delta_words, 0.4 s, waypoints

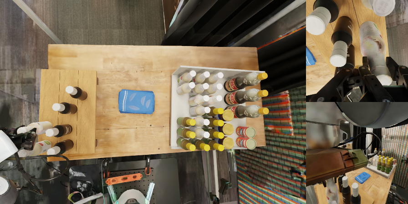R -338 627 -45, 5 96 27, -97 -2 25, 29. Camera 912, 13 99 9, 99 -14 0

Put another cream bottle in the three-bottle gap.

R right 31 up 126 away 39 tipnear 2 ccw 4 tipright 1 close 29
